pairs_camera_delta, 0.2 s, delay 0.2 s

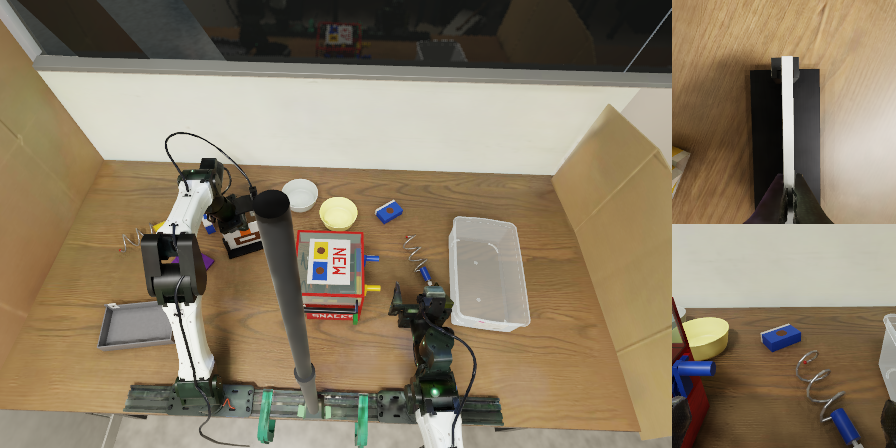R 196 154 895, -3 -77 64, 100 2 6, 93. L -264 8 1063, 31 41 86, 34 79 -51, 4. Camera 1008, 2 -54 -84

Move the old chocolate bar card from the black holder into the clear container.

R: position x=+12 y=-41 z=-21 rotation rx=-10.2 ry=-17.5 rz=+15.3 grip=-15 | L: position x=+0 y=-17 z=-16 rotation rx=-0.3 ry=-0.5 rz=-0.5 grip=-4
